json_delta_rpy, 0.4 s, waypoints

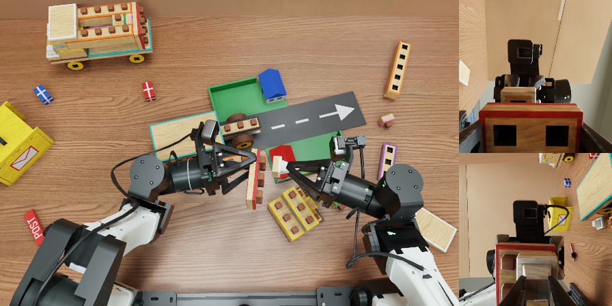R 243 -85 217, 42 90 -8, -3 -7 -100, 17. L 251 -6 223, 14 -99 8, 6 8 99, 63. Camera 31 40 899, 34 -1 -94, -2 -100 0

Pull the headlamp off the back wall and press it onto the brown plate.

{"right": {"position": {"x": -1.9, "y": -13.4, "z": 5.6}, "rotation": {"roll": -0.1, "pitch": -0.3, "yaw": -0.2}, "grip": 0.00}, "left": {"position": {"x": -6.9, "y": 6.1, "z": -14.8}, "rotation": {"roll": 3.7, "pitch": -0.4, "yaw": 3.3}, "grip": 0.24}}
